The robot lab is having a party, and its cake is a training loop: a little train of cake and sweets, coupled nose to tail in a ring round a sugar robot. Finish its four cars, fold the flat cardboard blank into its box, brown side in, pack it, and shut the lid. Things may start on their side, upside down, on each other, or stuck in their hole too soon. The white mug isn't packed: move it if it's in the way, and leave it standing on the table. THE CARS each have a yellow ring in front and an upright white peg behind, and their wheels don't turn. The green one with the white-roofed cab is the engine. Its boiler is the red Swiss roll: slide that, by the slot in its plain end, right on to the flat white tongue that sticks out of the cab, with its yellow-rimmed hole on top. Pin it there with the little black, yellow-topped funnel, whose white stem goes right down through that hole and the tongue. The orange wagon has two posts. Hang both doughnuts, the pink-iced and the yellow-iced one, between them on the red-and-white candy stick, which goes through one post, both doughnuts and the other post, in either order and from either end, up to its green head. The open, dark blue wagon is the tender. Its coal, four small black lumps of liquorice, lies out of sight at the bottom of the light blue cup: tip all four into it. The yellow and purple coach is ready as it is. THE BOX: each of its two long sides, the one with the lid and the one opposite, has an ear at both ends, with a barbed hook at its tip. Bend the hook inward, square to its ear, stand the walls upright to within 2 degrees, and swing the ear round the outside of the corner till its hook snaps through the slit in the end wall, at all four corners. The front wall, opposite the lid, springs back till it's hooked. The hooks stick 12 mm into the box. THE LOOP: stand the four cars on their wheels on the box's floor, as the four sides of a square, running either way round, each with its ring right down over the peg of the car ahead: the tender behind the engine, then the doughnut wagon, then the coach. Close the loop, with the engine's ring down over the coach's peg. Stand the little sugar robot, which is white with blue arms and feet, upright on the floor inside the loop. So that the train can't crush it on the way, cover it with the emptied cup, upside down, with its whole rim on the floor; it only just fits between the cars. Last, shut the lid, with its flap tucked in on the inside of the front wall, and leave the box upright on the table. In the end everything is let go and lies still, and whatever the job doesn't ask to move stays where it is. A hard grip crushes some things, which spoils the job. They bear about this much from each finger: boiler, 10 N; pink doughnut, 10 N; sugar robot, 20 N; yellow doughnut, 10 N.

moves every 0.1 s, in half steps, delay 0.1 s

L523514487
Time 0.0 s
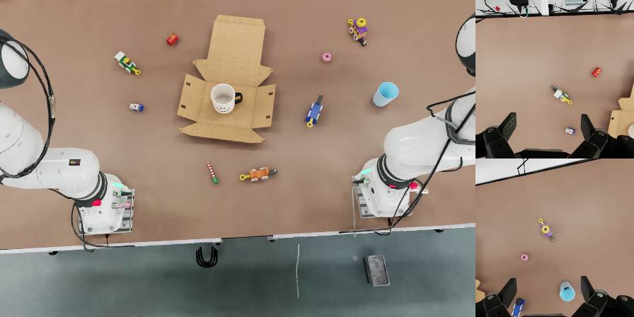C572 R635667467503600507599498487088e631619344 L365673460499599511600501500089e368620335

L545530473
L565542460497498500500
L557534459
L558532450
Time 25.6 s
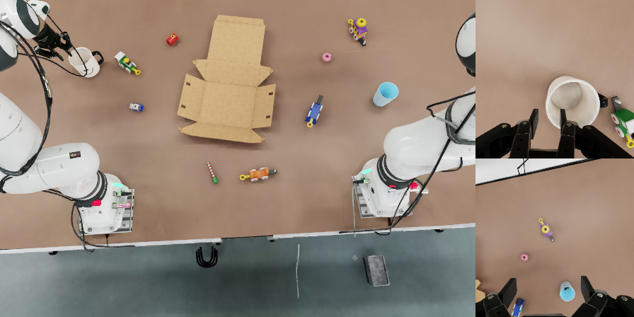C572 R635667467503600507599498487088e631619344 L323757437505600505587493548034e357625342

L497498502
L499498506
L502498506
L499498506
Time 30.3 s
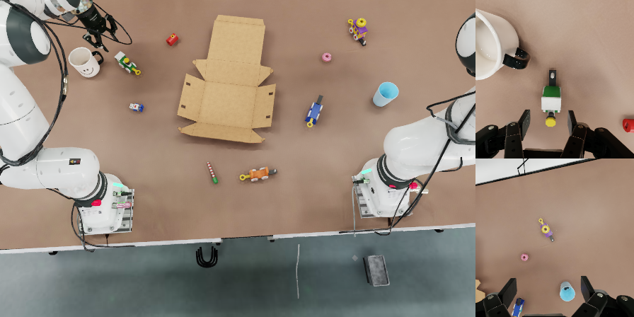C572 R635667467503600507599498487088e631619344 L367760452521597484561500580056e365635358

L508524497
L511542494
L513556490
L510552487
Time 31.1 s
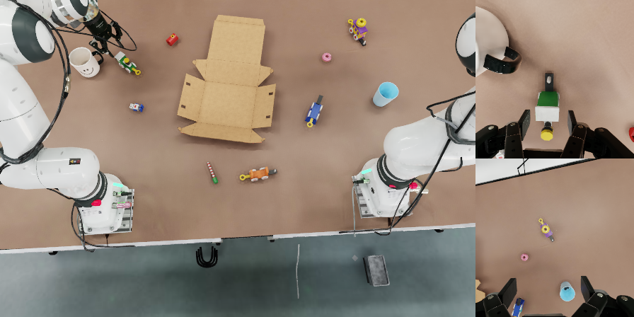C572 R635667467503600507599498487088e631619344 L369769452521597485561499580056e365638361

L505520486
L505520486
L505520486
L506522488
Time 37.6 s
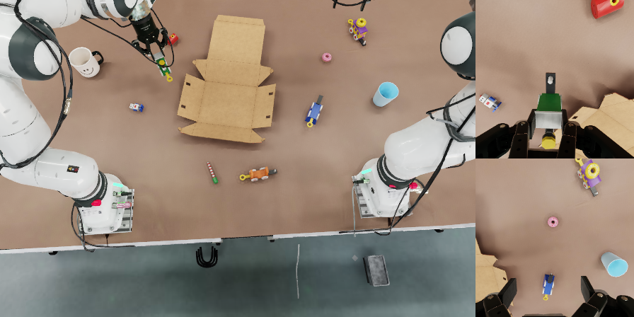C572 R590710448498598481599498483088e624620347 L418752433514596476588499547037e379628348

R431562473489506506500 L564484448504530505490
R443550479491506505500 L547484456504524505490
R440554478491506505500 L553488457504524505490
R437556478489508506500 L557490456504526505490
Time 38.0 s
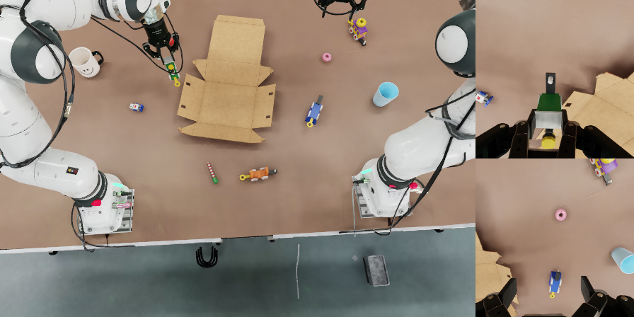C572 R583717444497597476598498482088e623621350 L428752428511596474593499537037e381628348

R429562474489508506500 L566492454504528502490
R443548479491506505500 L549492462504524502490
R442552477491506505500 L553496464502524503490
R438554475489506506500 L557500466502526503490
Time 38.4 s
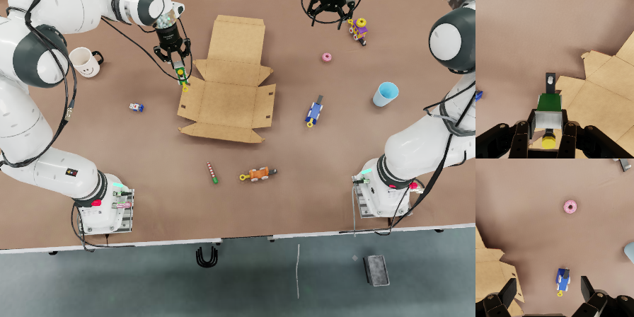C572 R575724441496596472598498481088e621623354 L439752422509596474596499528037e384628347

R430560471489506506500 L570504463502530503490
R443548479491506505500 L555502473502524503490
R461532485494506505500 L562506475504526502490
R478516492495506504500 L564508475504526502490
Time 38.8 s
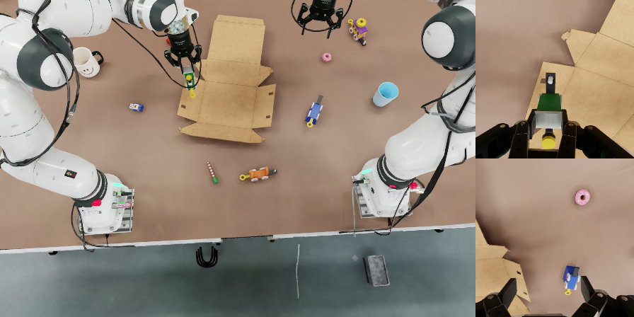C572 R566732438495594468598499480088e618626358 L449753416506596473599499517037e388629347

R488504497498506504500 L576510471504530502490
R489500499500506503500 L560506479504524502490
R489500499500504503500 L564510478504524502490
R492500499 L567512479502526503490
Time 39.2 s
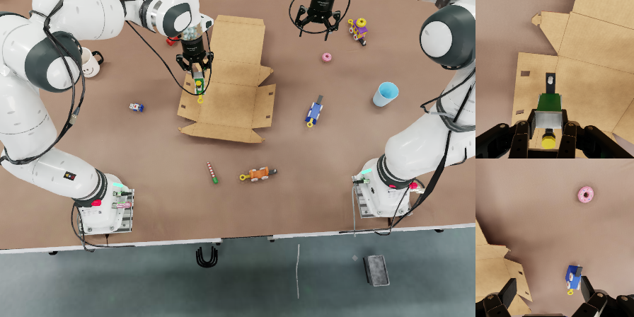C572 R565734437494594467598499479088e618626358 L459755412503596473600499506037e392631348

R495500496 L576516474501528502490
R496500498 L561510481501524502490
L562516479503524500490
L562520479503524500490
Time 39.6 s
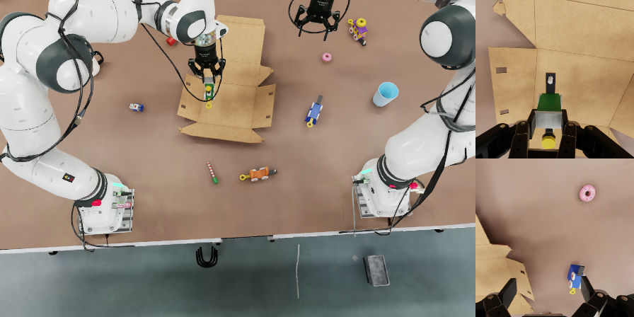C572 R564734437493594467597500478088e618626358 L469757408500596473600499497037e396634350

L566522477503526500490
L558518480504522502490
L550522486504520502490
L538522491503516500490
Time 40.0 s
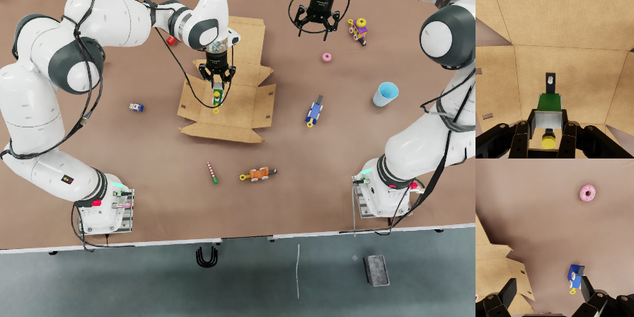C572 R564734437492594467597500478088e618626358 L477761404498596473599499488037e400638352

L531522494503514500490
L526518498503512500490
L524514499503512500490
L522510498504512499490
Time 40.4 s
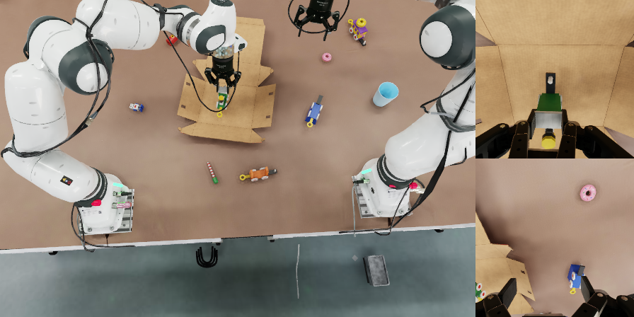C572 R564734437493594467598500478088e618626358 L481765402496596472599500484037e404641353

L522508498504512499490
L520506497504512499490
L520506497504512499490
L519504498504510499490
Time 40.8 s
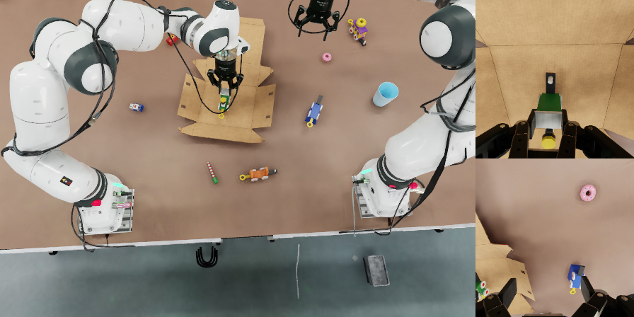C572 R564734437493594467598500478088e618626358 L483768402495596472598500481037e405644355

L516500501504508499490
L511498501504508499490
L510494503506508498490
L508492504506508498490
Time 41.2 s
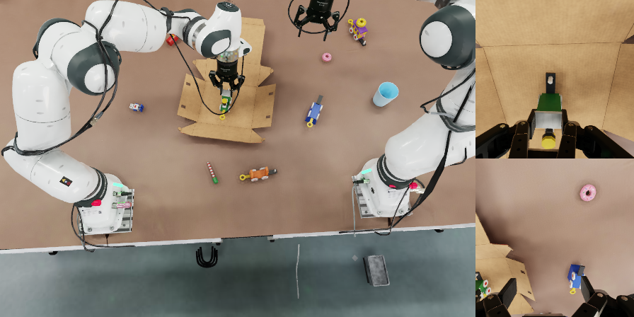C572 R564734437493594467598500478088e618626358 L484770401495596472598500480037e406645355

L508492501506508498490
L507492499504506499490
L504494499
L500494500
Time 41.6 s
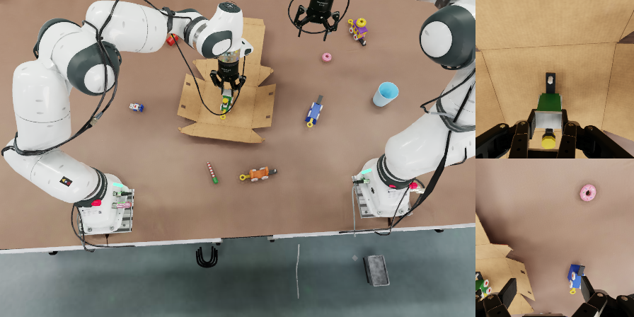C572 R564734437493594467598500478088e618626358 L486769401494596474597500478037e407645355

L497496500
L496496501
L497496500
L496496498
L496496498
L496498498
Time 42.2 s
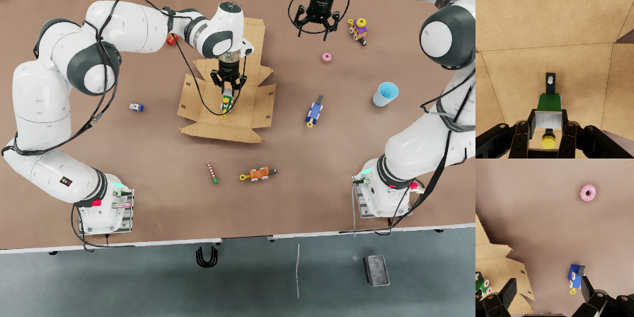C572 R564734437493594467598500478088e618626358 L486769402494596474597499477037e407645355

L496500498
L496500498
L495500496
L495500496
L495508496497500502490
L495512496494500502490
L496518498
L500522500
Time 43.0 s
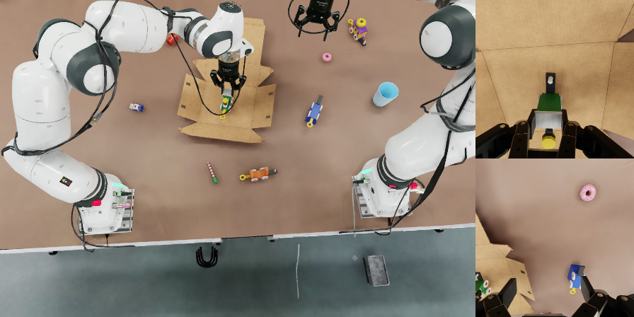C572 R564734437493594467598500478088e618626358 L485769401494596474597500477037e407645355

L503524500
L504528502
L506532501
L507530502
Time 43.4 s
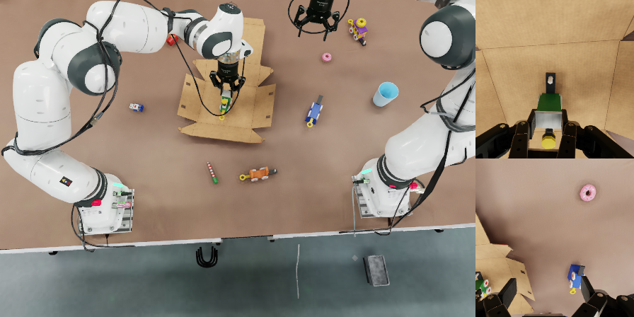C572 R564734437493594467598500478088e618626358 L485770401493596473597501477037e407645355

L508526504
L511520507
L511516507
L512514509
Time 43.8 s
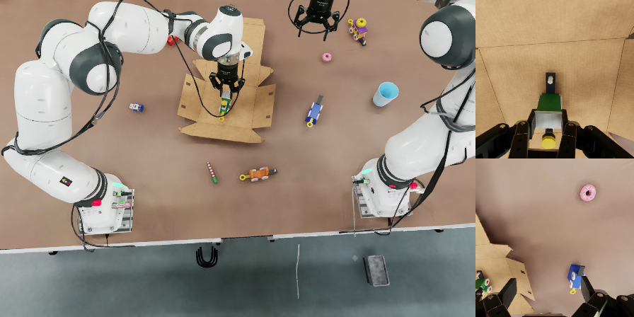C572 R564734437493594467598500478088e618626358 L484772400493596472597501477037e407646356

L511512507
L511510507
L509508505
L508508504
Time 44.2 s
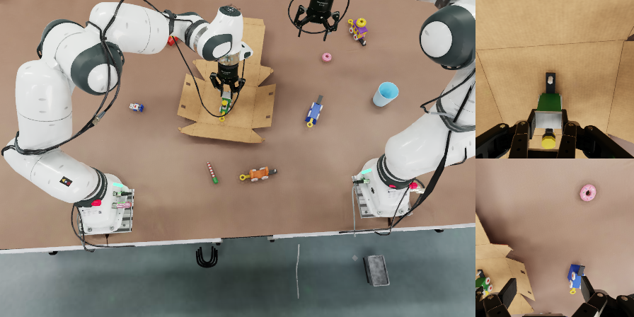C572 R564734437493594467598500478088e618626358 L485773401493596473597500477037e407647356

L504506502
L502506499
L500506497
L500506497
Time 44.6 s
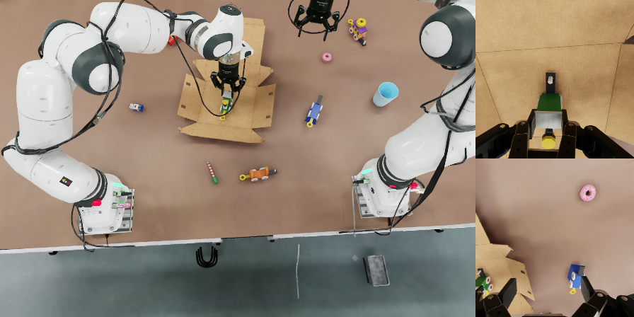C572 R564734437493594467598500478088e618626358 L485773402494596472597500477037e408647357

L500506497
L500506497
L500506497
L500506497
L500506497
L500506497
L500506497500500500514
L500506497500500500514
L500506497500500500514
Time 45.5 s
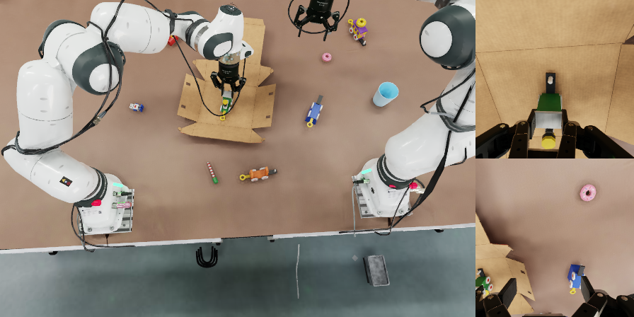C572 R564734437493594467598500478088e618626358 L485773402494596472597500477040e408648357

L500506497500500500508
hold
L500488503
L500484503
